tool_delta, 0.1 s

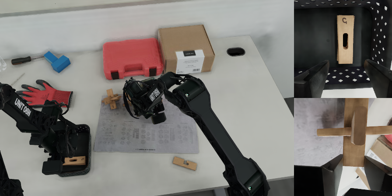R 53 884 603, 34 68 64, -30 -57 77, 28. L -310 867 341, 8 100 0, 8 -1 -100, 46. Camera 949, 0 83 56, 100 0 0

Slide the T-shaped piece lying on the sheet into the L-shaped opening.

R500499500499500500515 L500500500500500500501
